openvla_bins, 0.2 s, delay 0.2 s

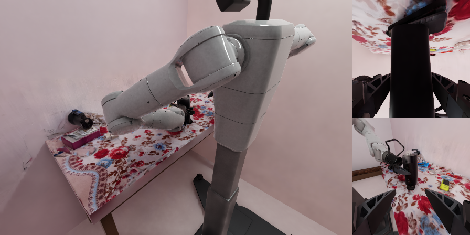R 222 -112 1045, -88 46 -4, -30 -49 82, 69. L 48 -61 1024, 24 -27 93, -97 -10 22, 73. Camera 579, -1 -86 -51

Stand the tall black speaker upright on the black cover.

128 128 128 128 128 128 200 128 128 128 127 128 128 107
